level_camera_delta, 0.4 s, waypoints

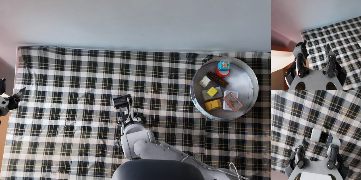R -22 1209 177, -13 86 49, 96 0 27, 73. L -418 1038 254, 28 53 80, 94 1 -33, 60. Camera 1256, 0 97 23, 100 0 0

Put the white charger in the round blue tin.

R497528507499501500497 L500500500500500500500
